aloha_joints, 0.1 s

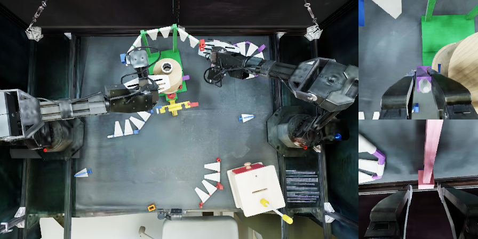R joints -38 23 19 -52 43 -80, 368 -175 36, 58 -11 -80, 16 99 -1, 37. L joints 12 13 11 35 71 -104, 189 106 126, 53 11 -84, 20 -98 0, 14. Camera -20 6 857, 9 -2 -100, -1 -100 2
[0.208, 0.228, 0.187, 0.616, 1.234, -1.816, 0.23, -0.655, 0.406, 0.326, -0.900, 0.745, -1.390, 0.60]

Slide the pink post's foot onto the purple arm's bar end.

[0.208, 0.228, 0.187, 0.616, 1.234, -1.816, 0.22, -0.662, 0.432, 0.315, -0.909, 0.733, -1.383, 0.61]
